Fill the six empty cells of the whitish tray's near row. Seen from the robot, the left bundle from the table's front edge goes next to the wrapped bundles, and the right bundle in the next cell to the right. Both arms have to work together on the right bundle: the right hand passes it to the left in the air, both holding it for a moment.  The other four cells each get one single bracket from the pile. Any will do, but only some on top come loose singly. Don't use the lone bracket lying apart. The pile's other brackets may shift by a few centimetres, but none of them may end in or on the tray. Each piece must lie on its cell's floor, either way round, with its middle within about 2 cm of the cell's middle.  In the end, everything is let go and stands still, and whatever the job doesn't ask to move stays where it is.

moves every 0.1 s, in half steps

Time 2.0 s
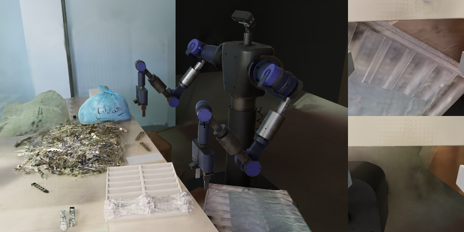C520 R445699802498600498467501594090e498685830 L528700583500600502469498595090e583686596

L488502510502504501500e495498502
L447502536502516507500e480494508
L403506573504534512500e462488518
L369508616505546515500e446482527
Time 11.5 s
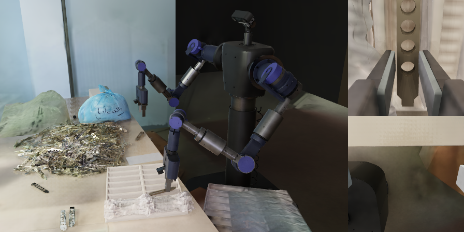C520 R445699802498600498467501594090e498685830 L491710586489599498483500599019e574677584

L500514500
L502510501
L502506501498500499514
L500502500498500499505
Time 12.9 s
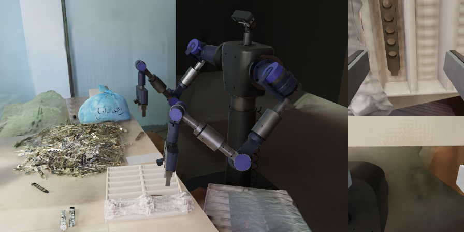C520 R445699802498600498467501594090e498685830 L490702591487599499491500600070e570675585

L497492509501502503522
L500500500500500500507
hold
hold
L481504536501512503500e490498511
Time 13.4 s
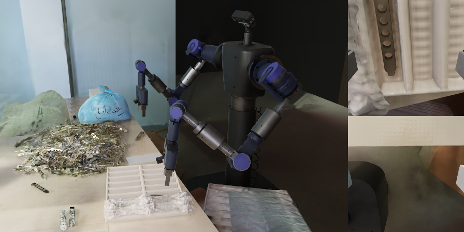C520 R445699802498600498467501594090e498685830 L489701592486599499492499600084e569675586

L440510631505546510500e470498540
L407508745510580520500e449494575
L407498821513598528500e437488598
L452494704508560518500e462490563
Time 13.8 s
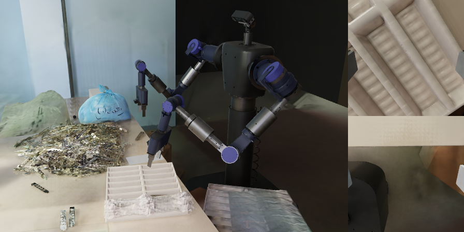C520 R445699802498600498467501594090e498685830 L473702642476596518547496588084e559673601

L477488694507554517500e468488559
L485482748508570524500e462484576
L499482695508552518500e472486560
L501492575504518508500e489494524
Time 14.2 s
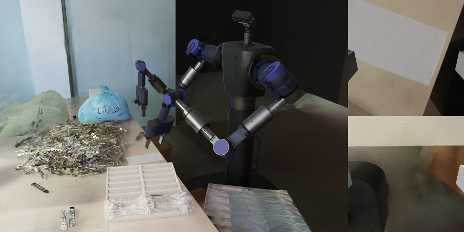C520 R445699802498600498467501594090e498685830 L470700680474591532576499565084e553671613

L500498513
hold
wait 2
R494500498499498502500e499500504
R481500493499490508500e496498516
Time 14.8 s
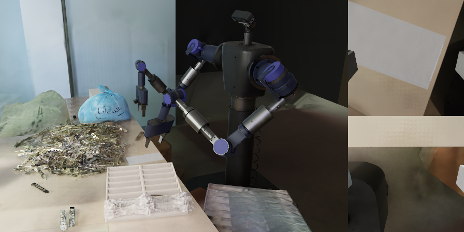C520 R445699802498600498466501594090e498685830 L470700682473591532577500564084e553671613

R465500485498480516500e494496530
R451498476499470521500e489492541
R446498466497462525500e487488553
R447500451494456528500e487484565
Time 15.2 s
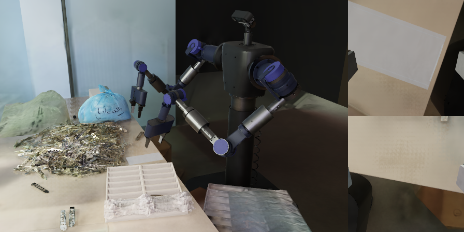C520 R434699794481598492443495582090e495682841 L470700682473591532577500564084e553671613

R458502440491452524500e486480574
R473506435490450522500e486474580
R491510431489450519500e490470581
R513514430486452514500e490466581
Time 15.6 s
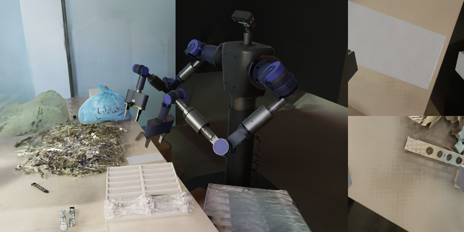C520 R429700779471592474418490556090e493677857 L470700682473591532577500564084e553671613

R528518436485456507500e492462580
R539522446484462503500e494460575
R546522455483468500500e498460571
R546520468484474496500e498460565
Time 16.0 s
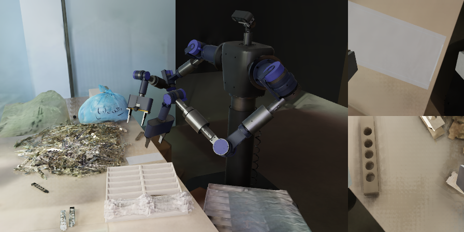C520 R438705767479587456406494532090e492669873 L470700682473591532577500564084e553671613

R544518480487480495500e499464555
R537514486489486494500e501470543
R526510492491492495500e501476532
R514504497494496498500e501486520
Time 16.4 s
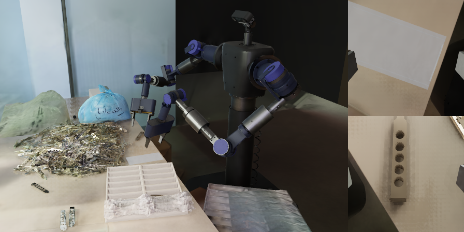C520 R445707764487584447403500523090e492663881 L470700682473591532577500564084e553671613

R504502501e501494509
hold
hold
hold
hold
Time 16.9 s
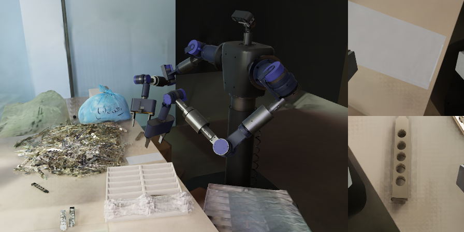C520 R445707764487584447403500523090e492663882 L470700682473591532577500564084e553671613

R501506496500500500484
R502514490500502500484
R502518490500502500480
R503518491500502500484
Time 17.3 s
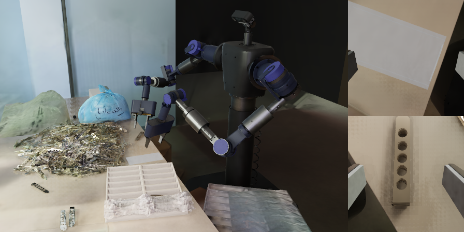C520 R445710763487584447403500524065e493664881 L470700682473591532577500564084e553671613

R501516492500502500483
R501518492500500500487
R503518492500500500489
R502518494500502500492
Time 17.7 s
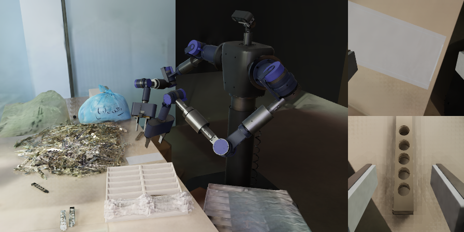C520 R446714761486584447403499525044e494666880 L470700682473591532577500564084e553671613

R501516498
R500516500
R500516500
R502514501
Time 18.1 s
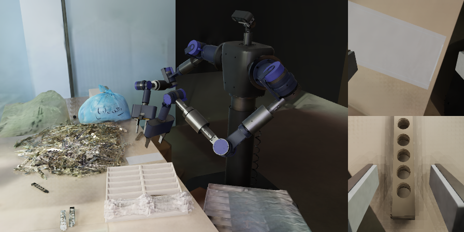C520 R446717761486584447403500525043e495666880 L470700682473591532577500564084e553671613

R502512501
R500510500
R501506498500498500460
R501502498500500500460
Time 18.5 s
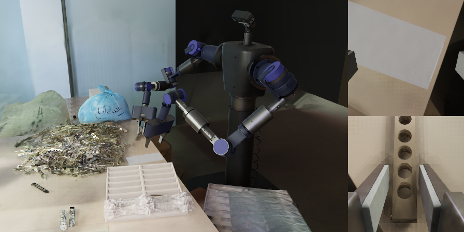C520 R446719761486584447403500525024e495667880 L470700682473591532577500564084e553671613

R500500500500500500476
R500500500500500500482
R500500500501500498482
R500500500501500498482
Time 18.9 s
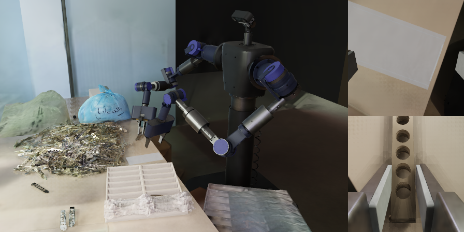C520 R446719761486584447403500525019e495667879 L470700682473591532577500564084e553671613

R500490500
R500482500
R500468500
R500456500
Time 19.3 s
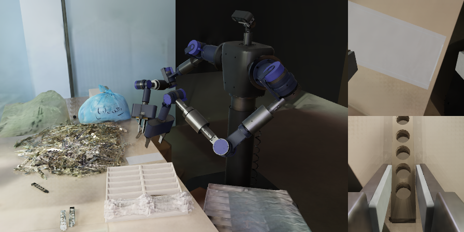C520 R446715760487584447403500525019e494666879 L470700682473591532577500564084e553671613

R503446474499490502490
R510438448500480500490
R506462466500486500490
R500488489
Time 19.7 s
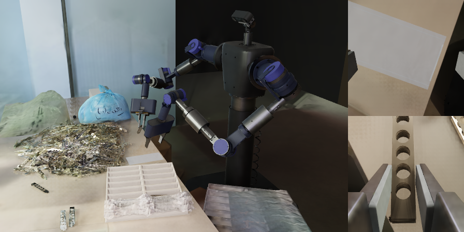C520 R447705754491584446401499516019e487666872 L470700682473591532577500564084e553671613

hold
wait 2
R499502491501498498490e495504490
R501508462499490496490e485512460
R504510425498476495490e470518425
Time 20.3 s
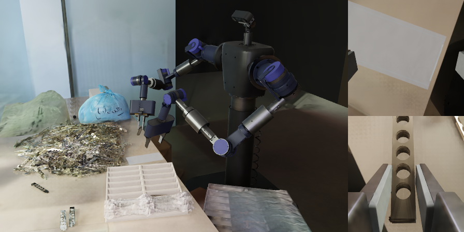C520 R447706751493584446401500513019e486667869 L470700682473591532577500564084e553671613

R511510387496464494490e455518388
R517506364496458492490e448510362
R527494348498450495490e443496341
R537478339496444501490e444478331
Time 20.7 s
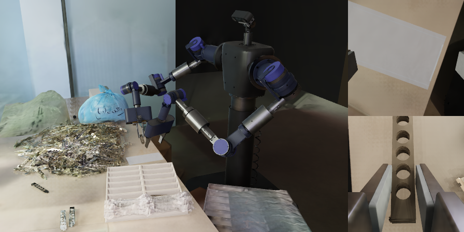C520 R451708724515583446402504480019e475669841 L470700682473591532577500564084e553671613

R541470351497444503490e453460336
R544462367499448504490e460448347
R535458391500456506490e471444368
R525468424500466506490e484452405
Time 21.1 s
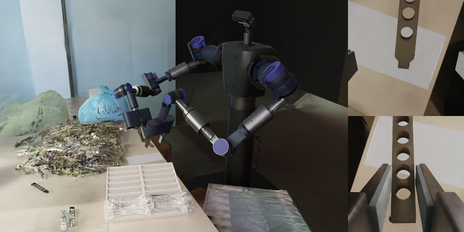C520 R460701695532583455419500442019e467659809 L470700682473591532577500564084e553671613

R516478455501480504490e492470446
R508488484499494502490e497488478
R503496497
hold
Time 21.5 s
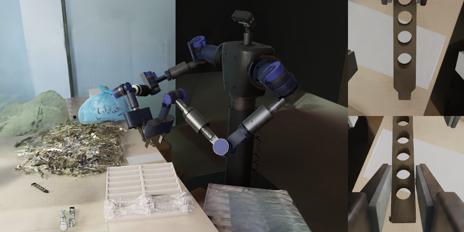C520 R462699691534584457422499437019e466656802 L470700682473591532577500564084e553671613

hold
hold
L500500500498502499483
L498500499499502497483
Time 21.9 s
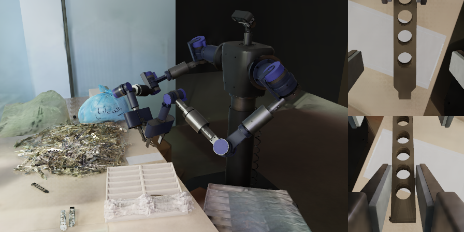C520 R462699691534584457422499437019e466656802 L470700681473591532577500564071e553671613

L498498499501500498477
L500500500500500500482
L500500500500500500460
L498500499500500500460
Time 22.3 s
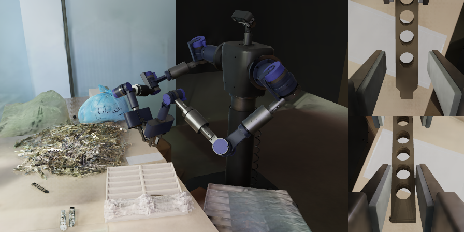C520 R462699691534584457422499437019e466656802 L470700681474591532577500564035e553671613

L498500499500500500465
L500500500500500500480
L500500500500500500481
L500500500500500500481
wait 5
R500500500500500500519
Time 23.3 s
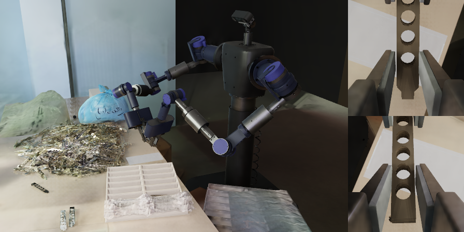C520 R462699691534584457422500437023e466656802 L470700681474591532577500564019e553671613

R500500500500500500519
R500500500500500500511
hold
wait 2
R489470513
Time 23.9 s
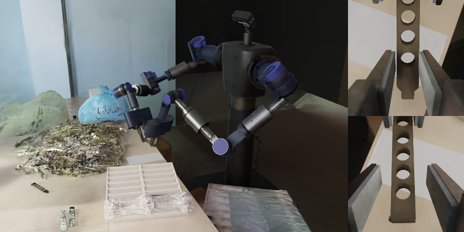C520 R462699691534584457422500437038e466656802 L470700681474591532577500564019e553671613

R477442528
R460436545500512500500
R448440560500522500500e493504542
R447444559500530500500e501512545
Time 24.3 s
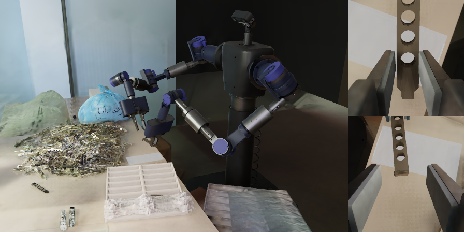C520 R453684701529583453416500446038e463654809 L470700681474591532577500564019e553671613

R453448553500536500500
R474474531512558479500
R492496510523580455500
R500500500523584449500e525524473
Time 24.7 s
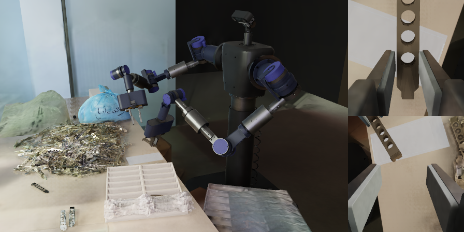C520 R447679707523584450403524495038e464656814 L470700681474591532577500564019e553671613

R501500498522584451500e528528470
R504502499522584451500
R503500499523584449500
R500500500512544472500
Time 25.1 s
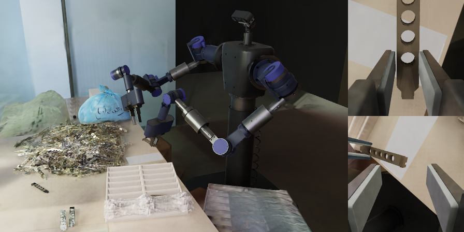C520 R448679707523583450432551553038e468660809 L470700681474591532577500564019e553671613

R502500501501508496500
R502502501
hold
hold
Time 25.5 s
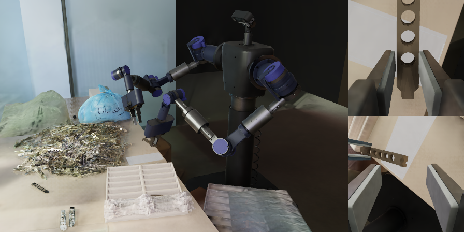C520 R448680707523583450434551555038e469661809 L470700681474591532577500564019e553671613

hold
L500502481499494497490e502502494
L506508432499478491490e512508479
L514512369497456486490e528516459
L528516319492438480490e538520443
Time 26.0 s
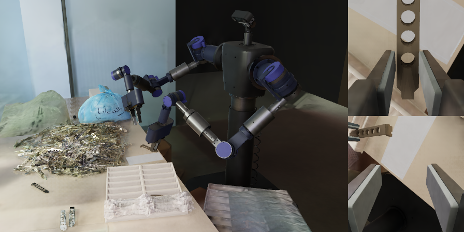C520 R448680707523583450434551555038e469661809 L472701661475594524559496580019e557673607

L545516289491428478490e547520436
L561510278490422480490e552520434
L577504283492420482490e556518433
L582498310491430484490e551512442
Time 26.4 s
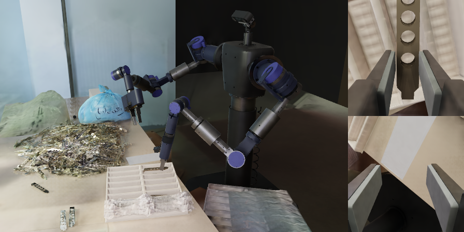C520 R448680707523583450434551555038e469661809 L486703616481598504504497600019e567677594

L571494358491446488490e539508457
L544496414496466494490e525504473
L518500468499488497490e510502491
L504500495
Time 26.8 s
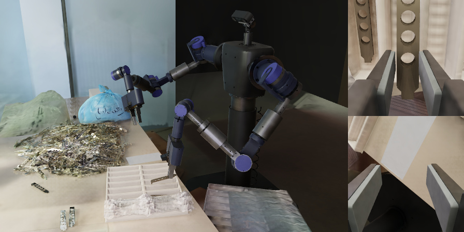C520 R448680707523583450434551555038e469661809 L494702600485599498483500599019e572678588

hold
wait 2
L494506498
L489514494
L489516494
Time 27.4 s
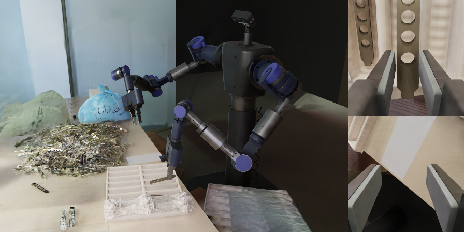C520 R448680707523583450434551555038e469661809 L493703600485599498483500599019e572678588

L490514492
L493516495
L494516498499500502490
L498520499
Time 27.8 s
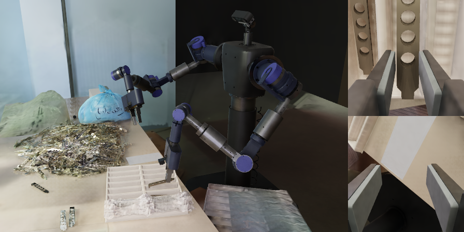C520 R448680707523583450434551555038e469661809 L491707599484599497483500599019e573678588

L501526498
L500522500
L500520500
L500514500
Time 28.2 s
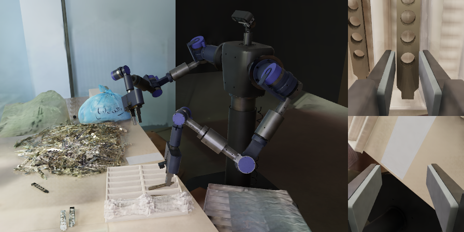C520 R448680707523583450434551555038e469661809 L491711599484599497483500599019e576679588

L502510501
L500504500500500500514
L500500500500500500505
hold
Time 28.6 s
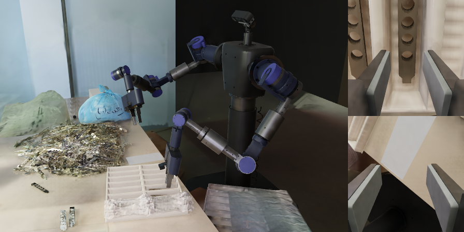C520 R448680707523583450434551555038e469661809 L491712599484599497483500599026e576680588

hold
hold
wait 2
L500482500
L500464500
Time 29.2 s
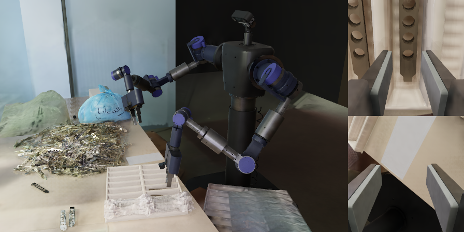C520 R448680707523583450434551555038e469661809 L491710598485599497483501599024e575679588

L479450516502502505513
L460440534505506510513
L457448537505508510500
L461464533503506510500
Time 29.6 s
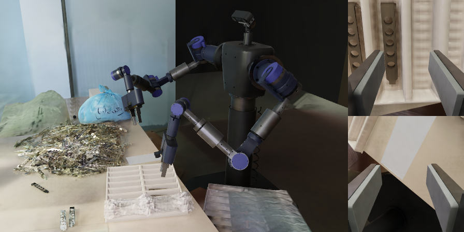C520 R448680707523583450434551555038e469661809 L484699604478598500487497599037e568676590

L463468531503506510500
L465468532504506508500
L478480520502504505500
L494494506
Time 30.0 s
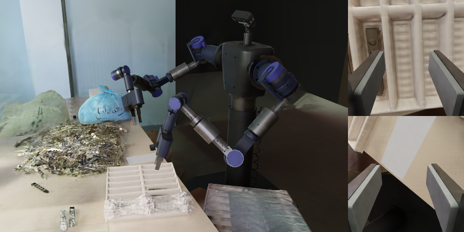C520 R448680707523583450434551555038e469661809 L478694609473596503491495599037e564674592

hold
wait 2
L492502510e495498502
L467508533504506501500e484492509
L438516565506510502500e470484519
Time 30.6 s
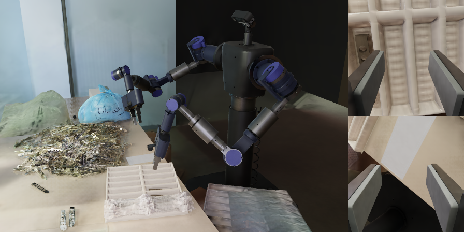C520 R448680707523583450434551555038e469661809 L474696614473596505494493600037e561673594

L412520596507514505500e454474528
L398524616508516507500e447466536
L387528629510516508500e440458542
L385528630509514510500e439452546
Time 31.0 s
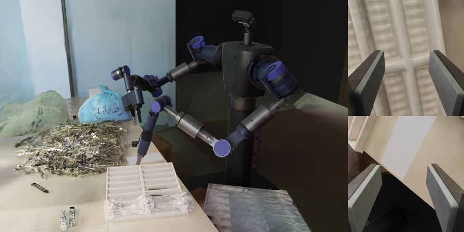C520 R448680707523583450434551555038e469661809 L451703639470594514505487599037e550665601

L386526627509510512500e437446550
L390522611506508513500e442442549
L397514590503504514500e446440550
L403508569501500515500e453442547
